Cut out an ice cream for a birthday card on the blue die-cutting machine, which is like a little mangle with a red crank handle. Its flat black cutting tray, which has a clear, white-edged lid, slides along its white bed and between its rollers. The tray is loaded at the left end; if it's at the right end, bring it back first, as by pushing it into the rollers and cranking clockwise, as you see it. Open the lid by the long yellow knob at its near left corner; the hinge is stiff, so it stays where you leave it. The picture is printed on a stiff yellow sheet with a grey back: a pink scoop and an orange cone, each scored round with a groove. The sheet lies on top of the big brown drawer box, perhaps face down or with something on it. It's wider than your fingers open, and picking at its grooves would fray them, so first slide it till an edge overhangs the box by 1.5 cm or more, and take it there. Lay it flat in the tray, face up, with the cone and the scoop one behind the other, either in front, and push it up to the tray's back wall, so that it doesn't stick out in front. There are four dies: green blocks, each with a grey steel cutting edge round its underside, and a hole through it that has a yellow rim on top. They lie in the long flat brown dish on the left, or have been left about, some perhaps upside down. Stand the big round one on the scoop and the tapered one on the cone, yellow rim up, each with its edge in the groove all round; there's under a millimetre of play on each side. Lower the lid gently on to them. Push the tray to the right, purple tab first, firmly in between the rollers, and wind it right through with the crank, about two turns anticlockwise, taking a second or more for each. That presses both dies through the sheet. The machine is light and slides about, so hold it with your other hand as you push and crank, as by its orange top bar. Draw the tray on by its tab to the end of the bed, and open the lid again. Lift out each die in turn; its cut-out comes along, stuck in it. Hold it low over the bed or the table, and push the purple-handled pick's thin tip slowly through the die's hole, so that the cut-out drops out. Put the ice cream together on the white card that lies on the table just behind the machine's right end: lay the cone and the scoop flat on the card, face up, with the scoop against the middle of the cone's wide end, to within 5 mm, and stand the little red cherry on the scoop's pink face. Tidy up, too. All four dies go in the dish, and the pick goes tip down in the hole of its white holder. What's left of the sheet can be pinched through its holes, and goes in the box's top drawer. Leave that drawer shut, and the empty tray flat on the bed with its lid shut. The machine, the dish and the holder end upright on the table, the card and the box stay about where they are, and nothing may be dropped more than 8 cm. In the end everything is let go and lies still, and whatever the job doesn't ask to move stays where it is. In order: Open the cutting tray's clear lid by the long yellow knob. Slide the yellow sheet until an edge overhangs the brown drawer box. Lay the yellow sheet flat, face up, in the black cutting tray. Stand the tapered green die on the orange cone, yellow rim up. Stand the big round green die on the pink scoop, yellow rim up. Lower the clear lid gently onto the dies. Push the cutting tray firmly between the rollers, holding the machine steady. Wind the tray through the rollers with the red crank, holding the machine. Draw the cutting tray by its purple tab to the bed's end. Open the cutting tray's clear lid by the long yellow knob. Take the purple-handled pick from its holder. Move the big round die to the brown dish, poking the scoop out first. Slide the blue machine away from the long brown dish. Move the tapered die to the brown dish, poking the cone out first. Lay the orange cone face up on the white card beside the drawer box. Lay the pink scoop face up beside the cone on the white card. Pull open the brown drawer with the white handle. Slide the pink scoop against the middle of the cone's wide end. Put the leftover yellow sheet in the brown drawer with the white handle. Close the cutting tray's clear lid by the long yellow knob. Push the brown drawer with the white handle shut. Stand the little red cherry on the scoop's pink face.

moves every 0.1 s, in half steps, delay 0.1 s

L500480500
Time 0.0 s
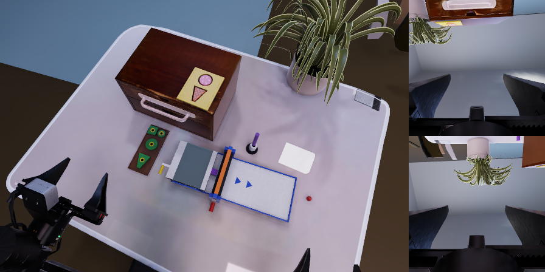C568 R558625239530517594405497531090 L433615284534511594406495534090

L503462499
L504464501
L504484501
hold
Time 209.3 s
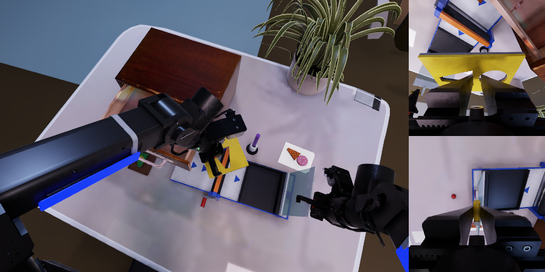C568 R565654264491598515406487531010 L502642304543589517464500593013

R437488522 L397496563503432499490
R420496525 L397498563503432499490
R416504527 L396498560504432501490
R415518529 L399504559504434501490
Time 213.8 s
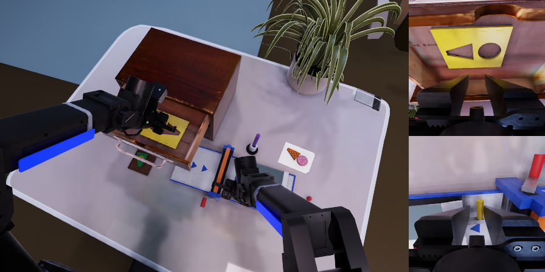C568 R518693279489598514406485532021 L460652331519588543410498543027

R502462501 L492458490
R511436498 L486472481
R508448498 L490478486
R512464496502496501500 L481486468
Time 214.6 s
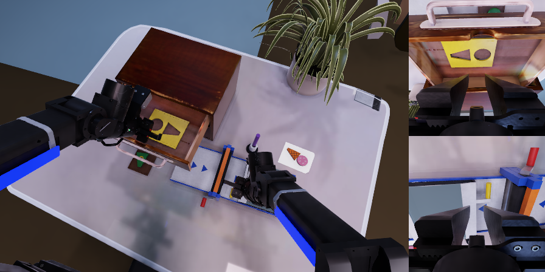C568 R528680278490598517405486529021 L451646318518588543409499541027

R529492503510484500500 L478500465
R534492506511482498506 L479500467
R550494505514478497506 L471504454505500496500
R570494504515476496500 L463506441
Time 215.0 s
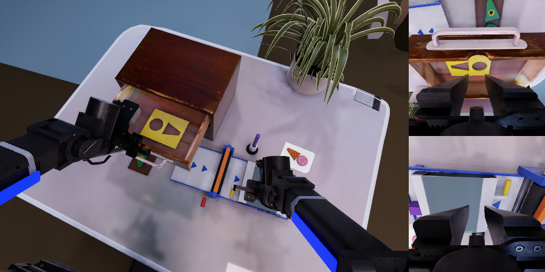C568 R538680277492597521403488519027 L444648308518588544409499541027

R542492507513482499500 L479500467
R536492508513480499500 L486508478
R546492507514476500500 L485520475503500495500
R569492506517476497500 L479528467
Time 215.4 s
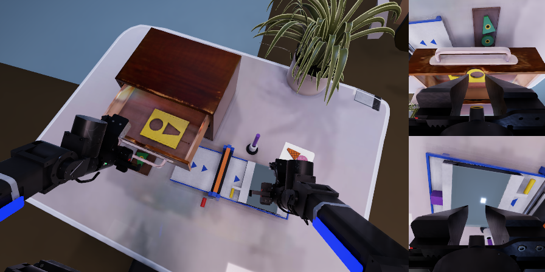C568 R547679277493597525401490510027 L440650302519588544408499540027

R540492505514482497500 L490512483
R533492508514480497505 L498518496
R545492509516476498505 L499534497
R568492507517476497500 L497548493
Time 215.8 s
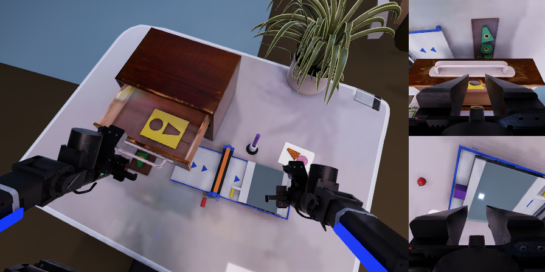C568 R558679277494595530400493500030 L437656298519587545408500540027

R542494507513482499500 L501528498
R537494510514478497500 L504526508
R547496513517476497500 L504540508
R558496511517478497500 L504546505
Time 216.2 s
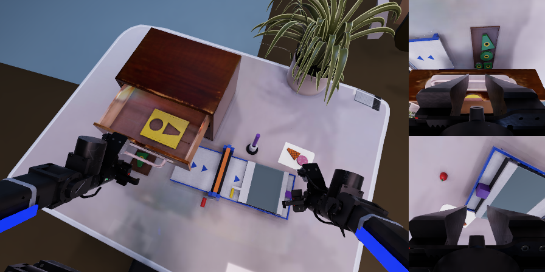C568 R569679276494594535401497490032 L436664297519587545408500540027

R551512510516480498500 L504538508
R538526511513482499500 L506530509
R521522512512486501500 L505518506
R513522513509490501500 L504504505
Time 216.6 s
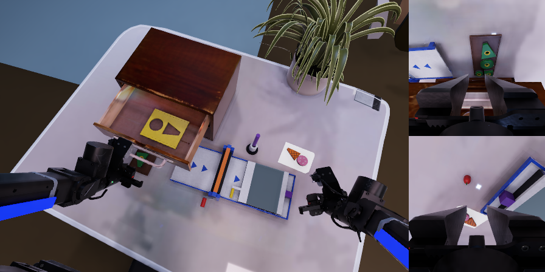C568 R580683275494592538402501482032 L436672298519587545408500540027

R506522516509492504500 L503496502
R504526512508494503500
R502520511508494503500
R500510514508494503500
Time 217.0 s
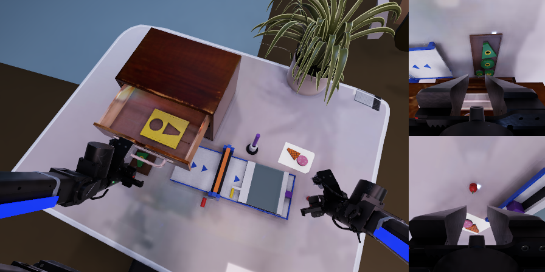C568 R583689275493592539402501481032 L437672298520587545408500540027

R497508515508496503500
R497508512507496505500
R497510512507496505500
R497510512507496505500
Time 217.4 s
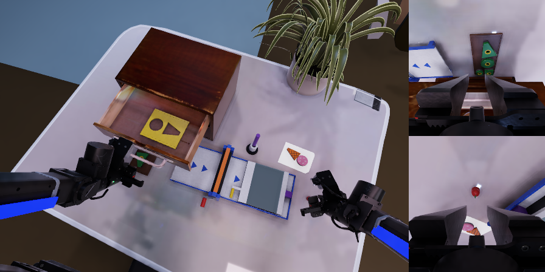C568 R584691275493592539402501481032 L437672298520587546408500540027

R497510512508494503500
R495504511508494503500
R494498513507496505500
R492496512507496505500
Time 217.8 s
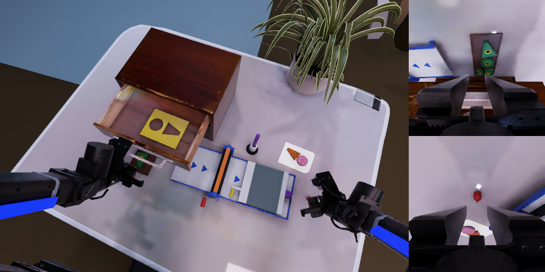C568 R585693275493592539402501480032 L437672298520587546408500540027

R490496510505496503500
R489496509505496503500
R490496510505496503500
R492498509505496503500
